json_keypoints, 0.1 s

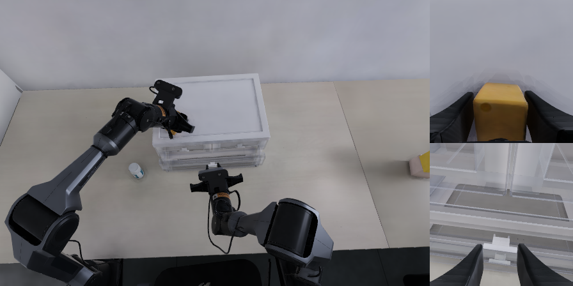R 298 -55 105, 89 11 -44, 14 -99 4, 29. L 409 46 244, 47 -29 -83, -52 -85 0, 43. Camera -4 -49 888, 45 -2 -89, -4 -100 0
{"right": {"points": [190.9, -67.5, 158.3, 294.3, -30.4, 104.1, 301.2, -79.1, 106.3]}, "left": {"points": [352.0, 80.4, 344.2, 392.3, 19.1, 244.1, 425.2, 73.0, 244.3]}}

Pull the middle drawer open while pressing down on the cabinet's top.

{"right": {"points": [141.7, -68.2, 160.5, 246.9, -44.7, 106.9, 249.7, -64.5, 107.5]}, "left": {"points": [352.4, 78.2, 328.6, 388.1, 18.6, 225.6, 422.0, 73.0, 225.8]}}
